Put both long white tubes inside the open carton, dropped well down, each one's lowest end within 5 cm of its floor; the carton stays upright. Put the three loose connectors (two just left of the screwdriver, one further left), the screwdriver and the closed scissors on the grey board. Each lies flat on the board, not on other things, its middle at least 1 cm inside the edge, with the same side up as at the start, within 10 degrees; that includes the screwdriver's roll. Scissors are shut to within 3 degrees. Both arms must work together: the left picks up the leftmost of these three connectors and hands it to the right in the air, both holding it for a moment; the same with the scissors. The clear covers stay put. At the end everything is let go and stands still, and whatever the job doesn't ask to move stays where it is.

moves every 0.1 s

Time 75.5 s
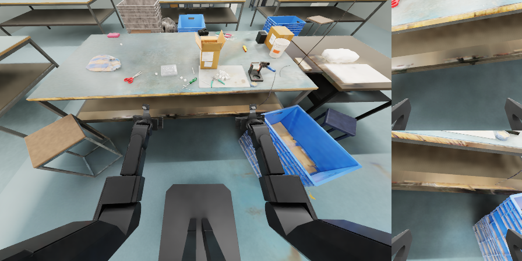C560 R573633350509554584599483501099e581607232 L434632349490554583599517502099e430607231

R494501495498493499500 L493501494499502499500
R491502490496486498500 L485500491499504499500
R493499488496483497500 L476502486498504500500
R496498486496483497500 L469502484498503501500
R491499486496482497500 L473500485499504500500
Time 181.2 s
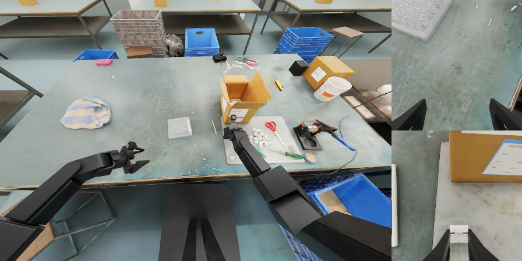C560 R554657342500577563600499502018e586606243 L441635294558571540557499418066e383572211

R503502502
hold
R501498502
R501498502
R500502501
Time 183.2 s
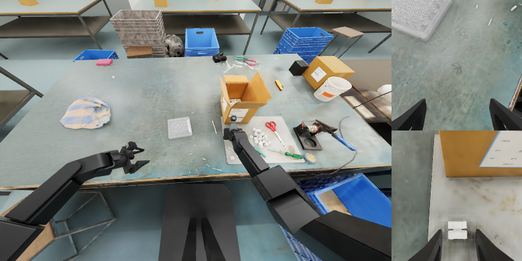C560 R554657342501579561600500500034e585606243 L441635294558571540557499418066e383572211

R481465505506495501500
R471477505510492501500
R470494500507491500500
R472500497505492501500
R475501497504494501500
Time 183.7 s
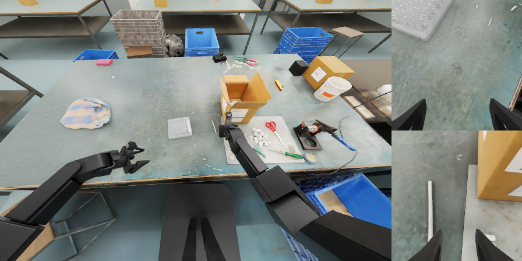C560 R544650345492571570599501510034e584606244 L441635294558571540557499418066e383572211

R485502496502497500500
R489505495501497499500
R490507496501497499500
R489508495
R489508495500498500500
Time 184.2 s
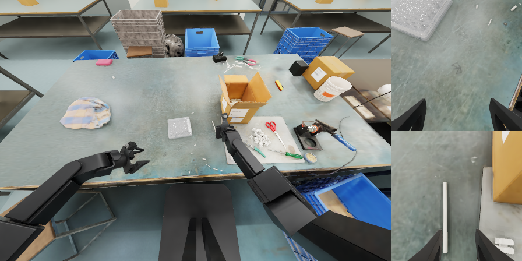C560 R539650344490569572599501514034e582607244 L441635294558571540557499418066e383572211

R489506496501497500500
R491507496
R491507496500498500500
R492505496
R495504497
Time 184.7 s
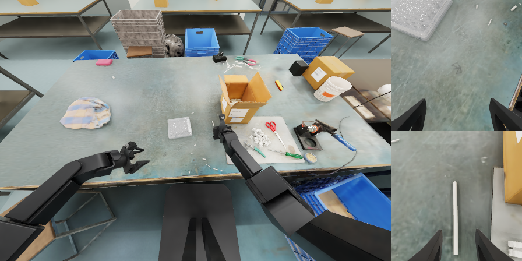C560 R536652344487568573599501516034e581607244 L441635294558571540557499418066e383572211

R498503497
R498503497
R498502497
R498502497
R498502497
R499502498
hold
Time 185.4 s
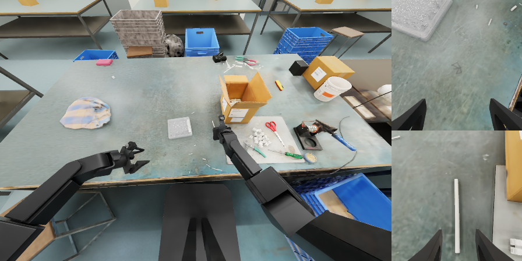C560 R535653344487568572599501517034e581607244 L441635294558571540557499418066e383572211

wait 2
R499503501
R499506501501499499500
R498507502
R499507503
R499506505
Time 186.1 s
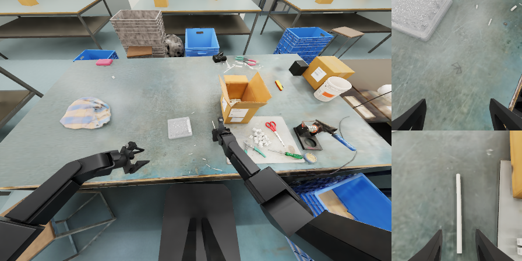C560 R535656343487568572598500518034e580607244 L441635294558571540557499418066e383572211

R499506505
R500502505
R500498506
R500494507
R500494507
R500497506
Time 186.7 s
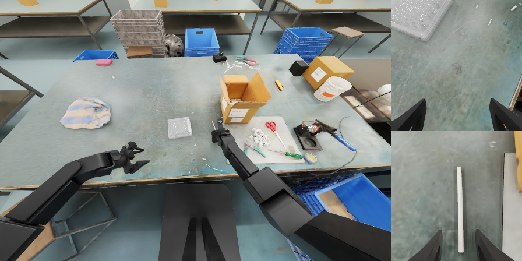C560 R534659343487568572598500518034e579608244 L441635294558571540557499418066e383572211

R500500506
R500504505
R500506503
R500503503
R501502502
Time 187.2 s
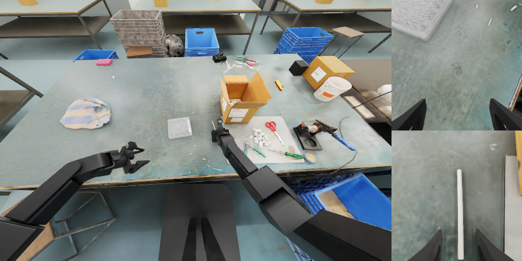C560 R534660344487567573598499518034e579608245 L441635294558571540557499418066e383572211

R500500500
hold
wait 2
R500500500500500500465
R500500500500500500465
R502500501500500500478
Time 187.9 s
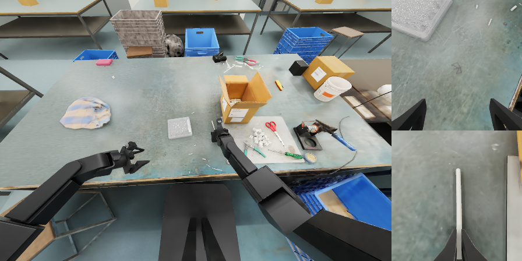C560 R534660344487567573598500518004e579608245 L441635294558571540557499418066e383572211

R502500500
R502500501
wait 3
R501480500
R500461500
R498439502502498500496
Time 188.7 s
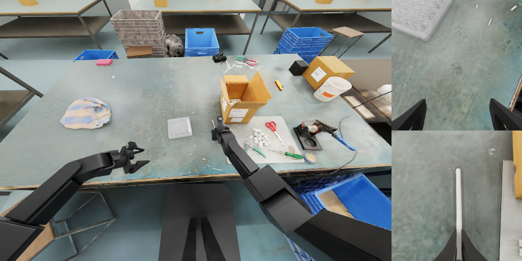C560 R534653343487570570598500518005e580607245 L441635294558571540557499418066e383572211

R497431501501497500496
R495427501500497500496
R495426501501497500496
R494422505503496500496
R496423504502497500496
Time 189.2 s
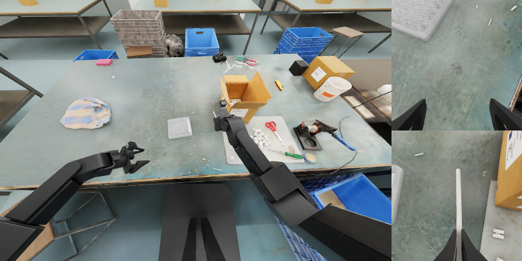C560 R533625341486577562598501522005e584605250 L441635294558571540557499418066e383572211

R497426503501497500496
R496426502502497500496
R504428507501497499496e504485535
R510430513501497499496
R520446521500501500496
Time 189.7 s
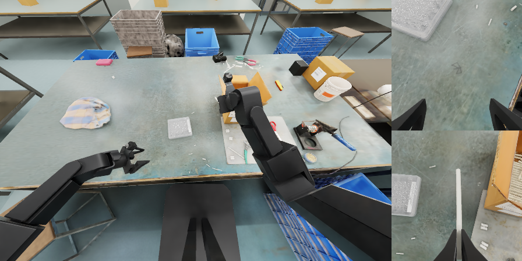C560 R533596343483581556597502526005e586597266 L441635294558571540557499418066e383572211

R526462524499504499496
R523483516498502496496e547452536
R524492519498502494496
R519500519495503499496
R525501524495504499496
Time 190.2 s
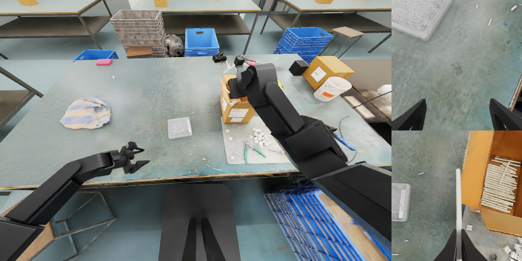C560 R542589351487585552597501522005e600582279 L441635294558571540557499418066e383572211

R530496529497505499496e520470516
R534498529496506498496e524465516
R538499528496506494496
R531501527495505498496
R528502526495504499496e510475512
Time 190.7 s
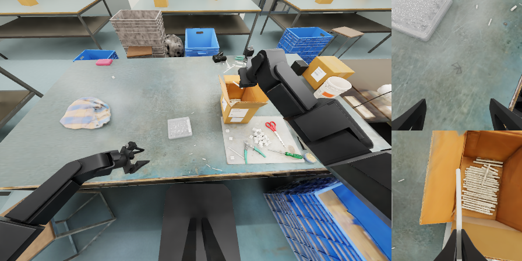C560 R556589365491589545599502516005e607569286 L441635294558571540557499418066e383572211

R530502528495506499496e510471513
R536503527495506496496
R530515523494506497496
R525524519493505498496
R517531513493504499496e497489509
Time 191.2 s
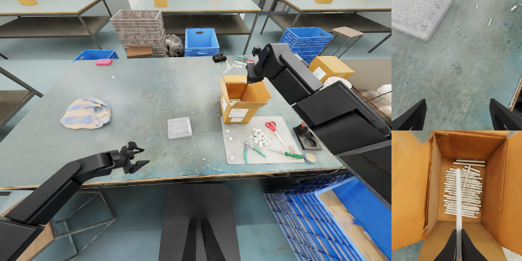C560 R569594376497593537600501507005e608561291 L441635294558571540557499418066e383572211

R509534510493503500496e495491509
R506536504494501497496
R504538502494502499496
R497539499494501500496
R496542497494501500496
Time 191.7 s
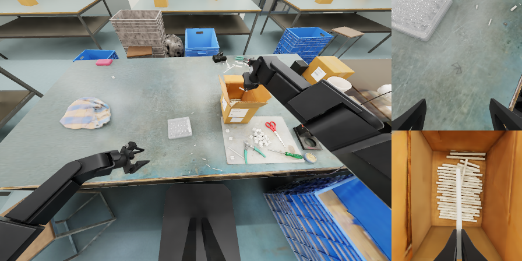C560 R571609380499595530600500505005e604560294 L441635294558571540557499418066e383572211

R497545495493501500496
R499546494493501500496
R499541496494501500496
R498536495494501500496
R498530495495502499496
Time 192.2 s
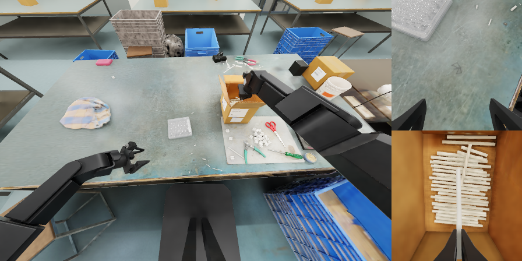C560 R572624379499597523600500504005e599563296 L441635294558571540557499418066e383572211

R498519496497501499496
R497516496497500500496
R498516497
R497517497
R496514497497500500496
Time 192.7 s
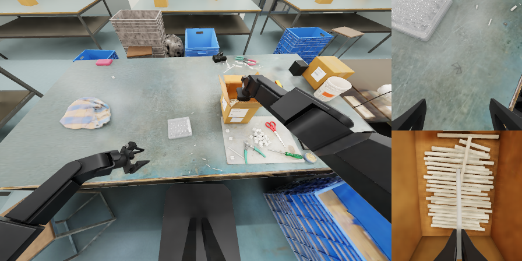C560 R572631379500598520600500502005e595564297 L441635294558571540557499418066e383572211

R496514496497500500496e494499504
R496512497
R499510498
R497507501499500500496
R496505500
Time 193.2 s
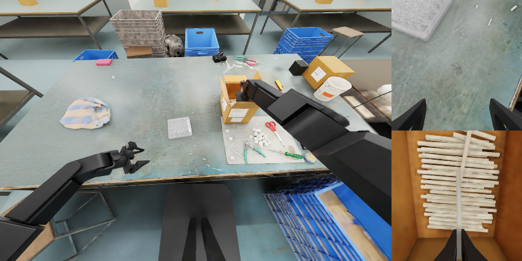C560 R572637377500599516600500501005e594565298 L441635294558571540557499418066e383572211

R495501501
R496498502
R496498502
R496498502
R496498502
R497499501
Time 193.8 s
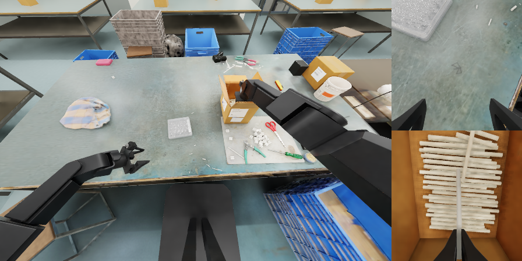C560 R571637378500599516600500501005e593565298 L441635294558571540557499418066e383572211

hold
hold
hold
R500500500500499500520
R500500500500500500520
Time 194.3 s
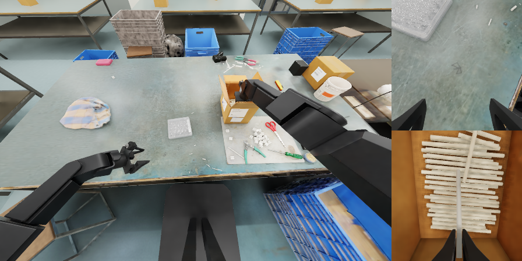C560 R571637378500599516600500502007e592565298 L441635294558571540557499418066e383572211

R501500500500500500516
hold
hold
hold
hold
R501476500
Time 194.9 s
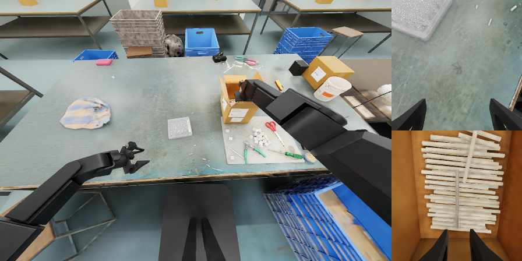C560 R571637378500599516600500502022e592565298 L441635294558571540557499418066e383572211

R501452500
R498432506504498500500
R499427508505498500500
R496432502504497500500
R495435497503497500500
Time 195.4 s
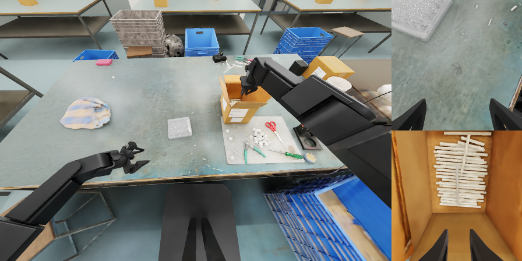C560 R570610376500599513600500501022e602557297 L441635294558571540557499418066e383572211

R496446484505495501500
R497456473508492501500e537482481
R497474464508489501500e540486476
R498490459507488497500
R491496459506489500500
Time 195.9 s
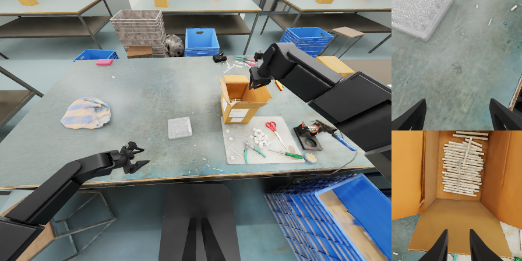C560 R570594364497597524599501512022e617550289 L441635294558571540557499418066e383572211

R488502456505489501500
R493501457505490501500e526492475
R495497459505491501500e527486476
R498498457505490498500
R492497459506490501500
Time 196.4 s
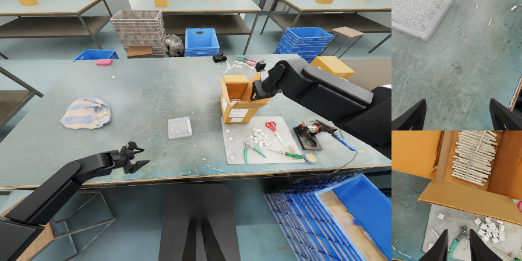C560 R568594346491595531597501526022e628548278 L441635294558571540557499418066e383572211

R491505455504489501505
R495507456504490501505e519495473
R496510460505490501500e517495473
R496516458504489501500
R494526460503489501500
